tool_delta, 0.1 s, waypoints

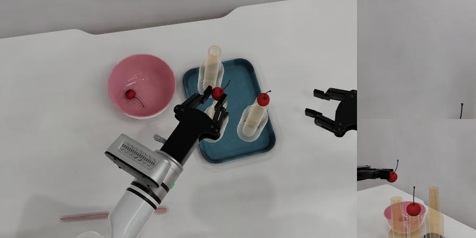R 259 839 306, -85 31 44, 46 0 89, 35. L 63 779 297, 56 7 83, 83 -15 -54, 23. Camera 1033, 0 95 31, 100 0 0

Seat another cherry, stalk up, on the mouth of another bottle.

R500500500499500501499 L481501508491519490496
